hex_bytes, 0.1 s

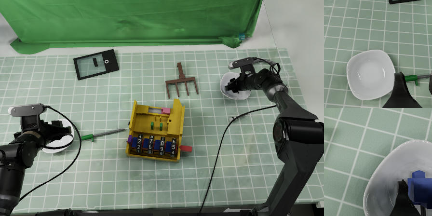R 298 819 508, -16 86 48, 95 0 32, 40. L -327 663 265, -7 77 64, 99 0 12, 35. Camera 860, 0 90 44, 100 0 0

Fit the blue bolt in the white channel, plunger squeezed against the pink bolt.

8028007F980080080099E800800800800800800A57
